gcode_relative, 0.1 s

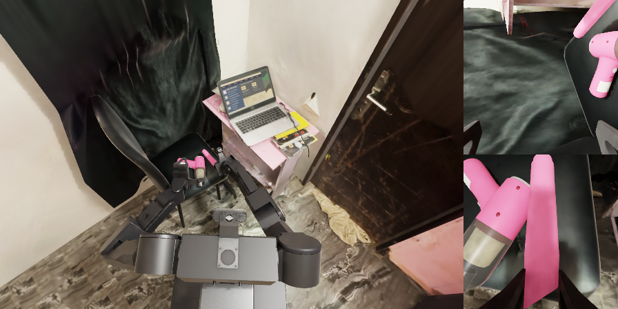R 552 86 -128, 44 52 -73, 61 -77 -18, 27. L 447 227 32, 94 -2 -34, -34 1 -94, 99. Camera -129 -14 1110, 52 2 -85, 3 -100 0

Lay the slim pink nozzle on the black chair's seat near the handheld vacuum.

T1 G91 G1 X4.4 Y2.9 Z-6.5 A0.0 B-0.2 C0.7 S0.0
T2 G91 G1 X0.0 Y0.0 Z0.0 A0.0 B0.0 C0.0 S99.1
